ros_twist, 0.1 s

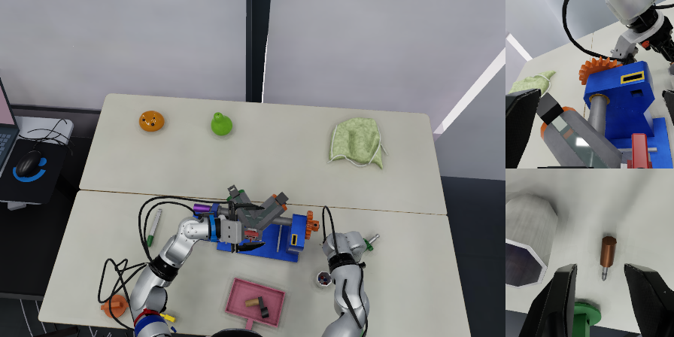R 268 -262 48, -27 -6 -96, 33 -94 -3, 33. L 340 -23 239, 19 -95 -24, -88 -6 -47, 81. Camera 39 -18 1109, 47 3 -88, 6 -100 0

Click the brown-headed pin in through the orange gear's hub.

right_twist: {linear: {x: 0.001, y: 0.004, z: -0.003}, angular: {x: 0.01, y: 0.01, z: 0.02}}
right_gripper: {position: 0.032}
left_twist: {linear: {x: 0.000, y: 0.000, z: 0.000}, angular: {x: 0.00, y: 0.00, z: 0.00}}
left_gripper: {position: 0.082}
